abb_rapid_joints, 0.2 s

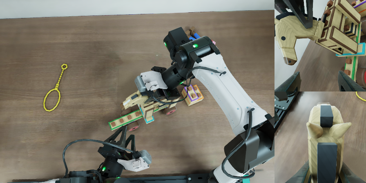R joints 22 102 95 -81 -45 -87, 263 -8 223, -26 66 -71, 93 36 -1, 24. L joints -91 39 25 -20 -62 23, 151 56 207, 88 -38 -27, -43 -45 -78, 43. Camera 29 31 896, 35 -1 -94, -3 -100 0
T_ROB_R: MoveAbsJ [22.2,102.4,95.5,-81.2,-44.9,-87.1], vmax, fine, tool0;
T_ROB_R: g_MoveTo 23.8;
T_ROB_L: MoveAbsJ [-90.5,38.8,24.8,-20.5,-61.6,23.0], vmax, fine, tool0;
T_ROB_L: g_MoveTo 42.7;

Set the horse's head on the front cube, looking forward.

T_ROB_R: MoveAbsJ [22.1,102.1,95.1,-80.8,-44.9,-87.1], vmax, fine, tool0;
T_ROB_R: g_MoveTo 0.0;
T_ROB_L: g_MoveTo 42.6;
